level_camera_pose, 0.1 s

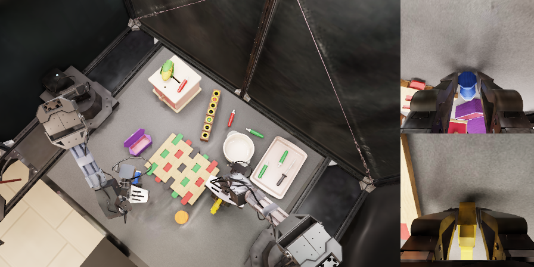R 62 1084 68, -14 97 -21, 85 1 -53, 21. L -256 1092 129, 7 87 49, -99 0 14, 24. Camera 1107, -1 96 29, 100 1 0
R516771267486597479585501447021 L436773282507587549401500514024

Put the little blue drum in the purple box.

R516770267486597479585501447000 L436772282507587549401500514000
